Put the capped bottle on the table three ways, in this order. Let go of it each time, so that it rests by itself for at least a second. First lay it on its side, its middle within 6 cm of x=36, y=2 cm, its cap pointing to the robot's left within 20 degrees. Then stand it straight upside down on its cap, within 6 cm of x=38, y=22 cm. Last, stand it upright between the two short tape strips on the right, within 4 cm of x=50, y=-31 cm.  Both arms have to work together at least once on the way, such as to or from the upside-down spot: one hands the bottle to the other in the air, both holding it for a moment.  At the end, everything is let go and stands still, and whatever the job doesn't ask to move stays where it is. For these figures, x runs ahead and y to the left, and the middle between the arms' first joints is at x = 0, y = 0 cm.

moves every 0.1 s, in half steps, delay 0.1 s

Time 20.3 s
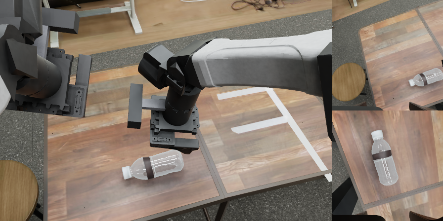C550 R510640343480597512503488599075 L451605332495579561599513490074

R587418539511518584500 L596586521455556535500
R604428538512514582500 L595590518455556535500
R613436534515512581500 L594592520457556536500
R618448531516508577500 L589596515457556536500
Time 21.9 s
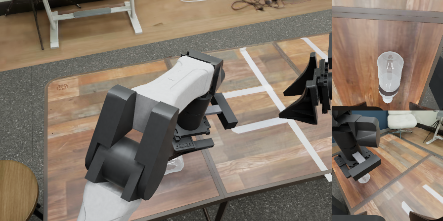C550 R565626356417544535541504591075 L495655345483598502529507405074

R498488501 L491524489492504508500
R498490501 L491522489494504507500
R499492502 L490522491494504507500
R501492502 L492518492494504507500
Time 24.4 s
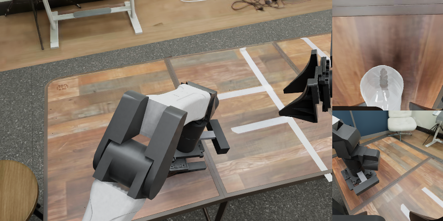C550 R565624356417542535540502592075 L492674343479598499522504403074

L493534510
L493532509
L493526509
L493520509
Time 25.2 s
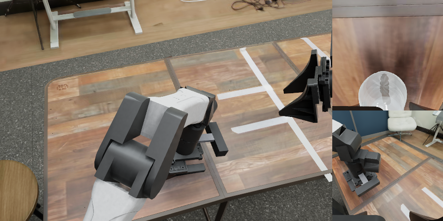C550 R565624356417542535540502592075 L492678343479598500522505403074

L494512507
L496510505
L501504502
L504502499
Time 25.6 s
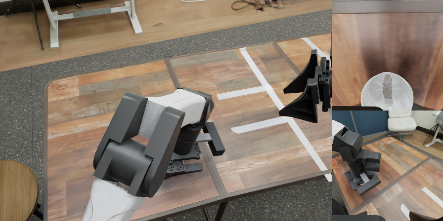C550 R565624356417542535540502592075 L491679344480598500524505403074

L504500499
hold
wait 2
L502500499498500499460
L502498499498500499460
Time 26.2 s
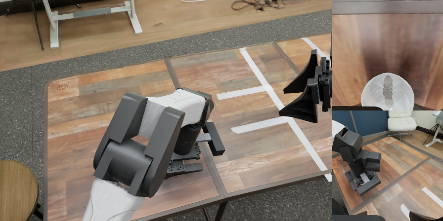C550 R565624356417542535540502592075 L491680344480598500524505403067

L501498498500500500473
L501498498500500500481
L500498500500500500483
L500498500500500500484
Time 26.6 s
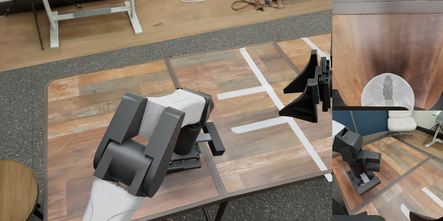C550 R565624356417542535540502592075 L491680344480598500523505403050

L500498500500500500484
L498478499501498496490
L494460498504496493490
L484436498515490477490
L475412499527484464490
L458394509539476449490
L453382534555472439490
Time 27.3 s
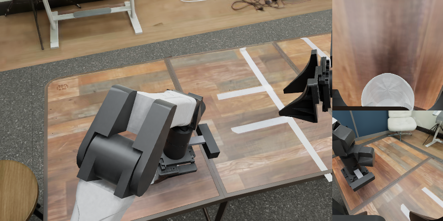C550 R565624356417542535540502592075 L486676337488599498528502404050

L445384549565470433490
L442392552569472432490
L434406548569474432490
L429414544569476434490
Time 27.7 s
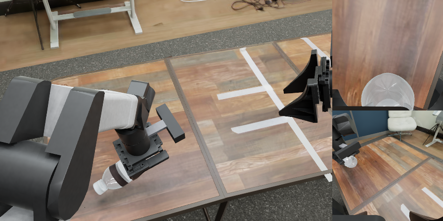C550 R565624356417542535540502592075 L473664335515597519549510413050

L425420545569478434490
L422420549572480435490
L426422550574480436490
L428424548576482438490
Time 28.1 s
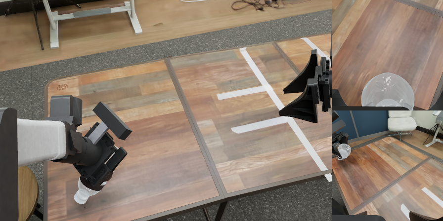C550 R565624356417542535540502592075 L457661332536582544569508428050

L436428549577484441490
L443428548579482441490
L457436548576484445490
L469446543570486449490
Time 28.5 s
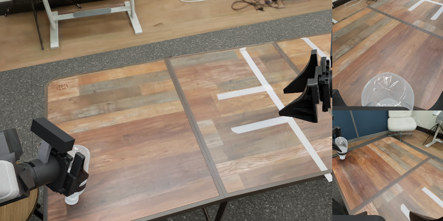C550 R565624356417542535540502592075 L444659333546554570583502444050

L485448539561492461490
L490452537551494475490
L494464527537498488490
L496474522526500495490
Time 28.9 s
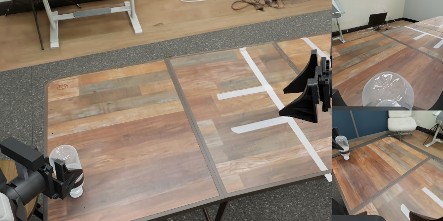C550 R565624356417542535540502592075 L441659336549527583587495451050

L498482516519500499490
L497490512514500502490
L497494510510500503490
L495498509508498502490
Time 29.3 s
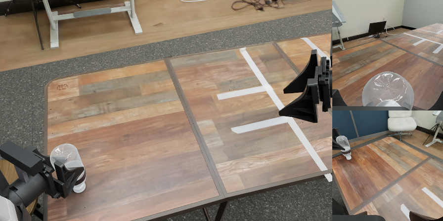C550 R565624356417542535540502592075 L441658338550520584586497450050

L494500507
L492502506
L492502506
L492502506
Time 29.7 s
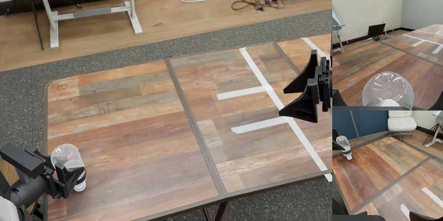C550 R565624356417542535540502592075 L442659338551518584586499448050

L492502506
L492502506
L493502504
L495502503
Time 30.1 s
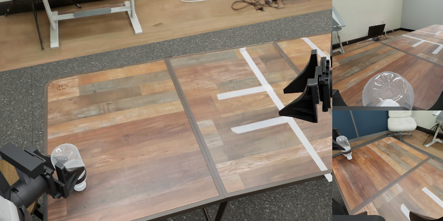C550 R565624356417542535540502592075 L442658338551517584586499448050

L493502502
L495502503
L495502503
L495502503
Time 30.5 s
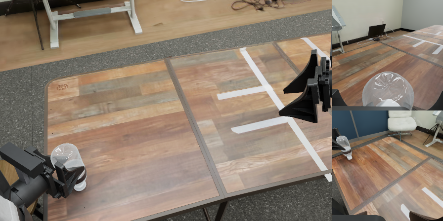C550 R565624356417543535540502592075 L442658338551517585586498449050

L495502503
L496502501
hold
L498502501499498502525
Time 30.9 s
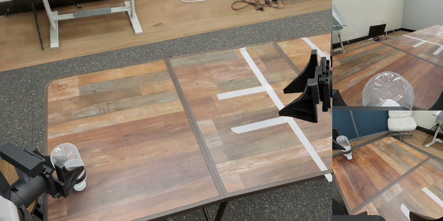C550 R565624356417543535540502592075 L441658338550517585586498449050

L498502501499498502525
L498502499499500502521
L505496497
L509494496501506498500
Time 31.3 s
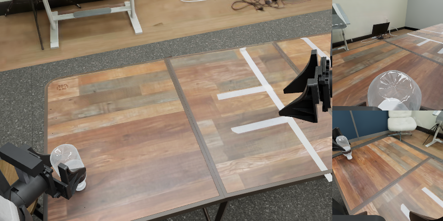C550 R565624356417543535540502592075 L440660339547519586588498453075

L507492498502506499500
L507490498502506499500
L494486477502506499500
L484484460
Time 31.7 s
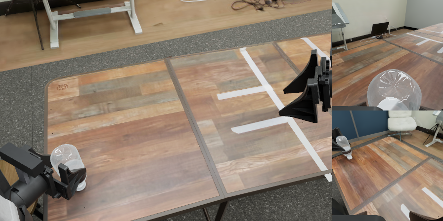C550 R565624356417543535540502592075 L440660339548519586588498452074

L475482449
L486484463
L494482469
L499482473
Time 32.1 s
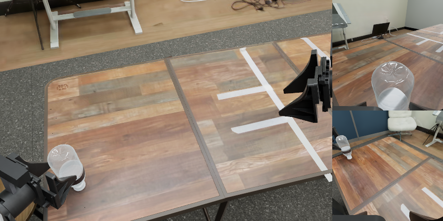C550 R565624356417543535540502592075 L435659333547519586588498453074

L498478470
L493480473
L496484476
L502488478
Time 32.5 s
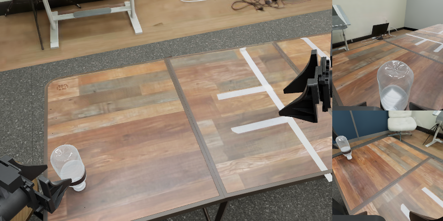C550 R565624356417543535540502592075 L434656330547518586588499452074

L505488476
L502486478
L502486480
L504490487
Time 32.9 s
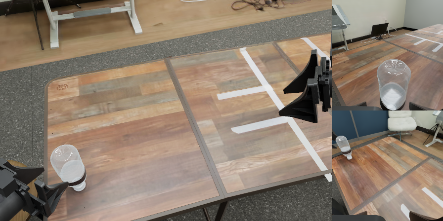C550 R565624356417543535540502592075 L433655327548518586587499451074

L507494490
L508494492
L508494492
L506492493
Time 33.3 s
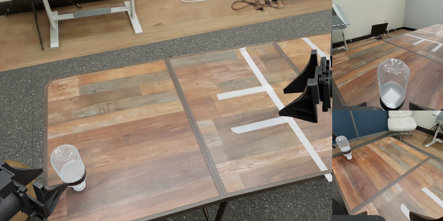C550 R565624356417543535540502592075 L433655327548519585587498451074

L505492495
L502494499
hold
hold
